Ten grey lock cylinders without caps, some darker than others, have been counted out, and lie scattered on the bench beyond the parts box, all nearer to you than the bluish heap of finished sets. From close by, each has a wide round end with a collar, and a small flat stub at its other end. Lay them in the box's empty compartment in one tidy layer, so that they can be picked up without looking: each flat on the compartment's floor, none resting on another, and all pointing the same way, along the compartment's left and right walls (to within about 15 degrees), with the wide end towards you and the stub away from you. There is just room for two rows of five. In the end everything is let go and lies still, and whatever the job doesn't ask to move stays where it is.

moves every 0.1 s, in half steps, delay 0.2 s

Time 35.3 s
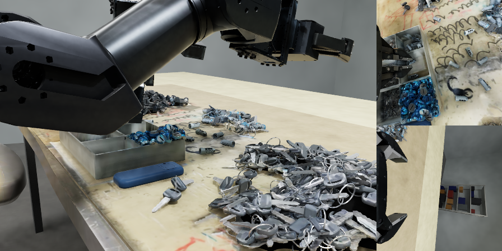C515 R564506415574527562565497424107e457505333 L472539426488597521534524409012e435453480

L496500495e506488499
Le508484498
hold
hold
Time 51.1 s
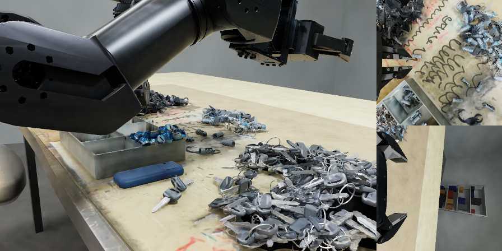C515 R564506415574527562565497424107e457505333 L471539469504600504483505402015e412452498

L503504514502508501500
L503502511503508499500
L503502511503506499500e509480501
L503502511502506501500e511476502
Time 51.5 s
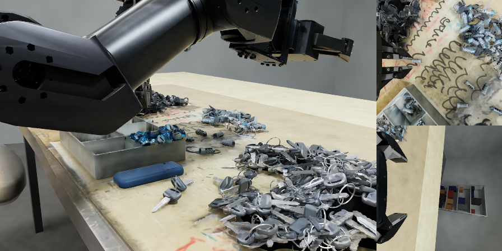C515 R564506415574527562565497424107e457505333 L471540472503600506476507403015e413451498

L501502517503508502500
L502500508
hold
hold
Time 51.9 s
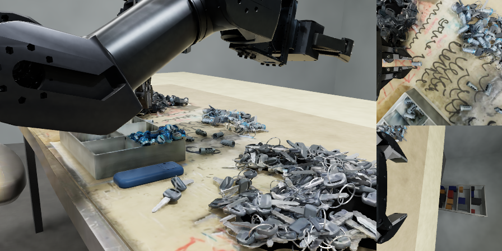C515 R564506415574527562565497424107e457505333 L471541475503600507472508404015e414449498

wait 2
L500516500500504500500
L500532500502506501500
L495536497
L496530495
